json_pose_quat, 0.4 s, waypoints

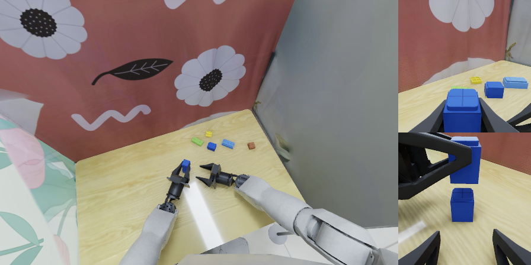R 456 59 33, 32 92 -20, 95 -33 0, 54. L 472 125 95, 94 -34 8, -34 -94 0, 31. Base. Head 0 61. Camera 160 60 962, 49 0 -87, 0 -100 0
{"right": {"position": [0.456, 0.059, 0.033], "rotation": [0.365, -0.631, -0.451, -0.515], "gripper": 0.054}, "left": {"position": [0.472, 0.125, 0.095], "rotation": [0.128, 0.667, -0.117, 0.724], "gripper": 0.031}, "base": [0.000, 0.000, 0.000], "head": [0.000, 1.060]}

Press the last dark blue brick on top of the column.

{"right": {"rotation": [0.363, -0.628, -0.453, -0.518], "gripper": 0.056}, "left": {"position": [0.469, 0.126, 0.092], "rotation": [0.128, 0.667, -0.119, 0.725], "gripper": 0.021}}
